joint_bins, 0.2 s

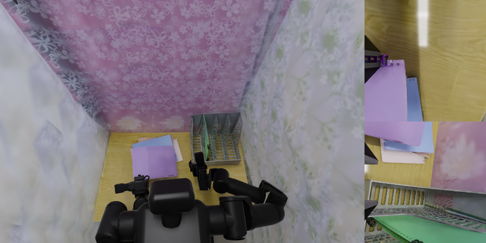R joints -15 -58 50 -141 -83 23 -70, 359 -138 192, 74 8 -67, 11 -99 0, 50. L joints 26 9 -21 -140 71 -27 90, 276 199 139, 39 11 -91, 91 12 40, 9. Camera -82 -35 1349, 54 -3 -84, -5 -100 0

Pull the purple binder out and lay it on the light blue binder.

128 128 128 128 128 128 128 118 110 112 134 143 125 136 128 0
